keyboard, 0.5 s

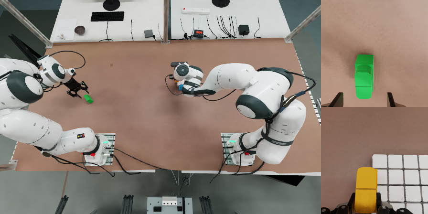R 118 974 569, 1 92 40, 100 -1 0, 31. L -634 963 421, 22 94 -27, 78 -1 63, 65. Camera 1054, -2 95 31, 100 2 0

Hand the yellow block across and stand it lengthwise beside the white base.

R> a1 x31 L> x1
